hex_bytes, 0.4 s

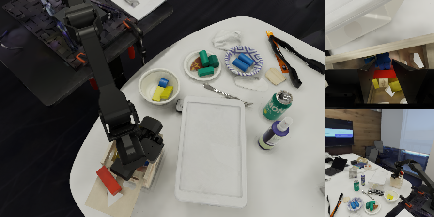R -55 754 234, 28 95 -11, -51 5 -86, 39. Camera 845, 0 88 47, 100 0 0

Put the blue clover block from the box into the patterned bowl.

7DF813856800800800867
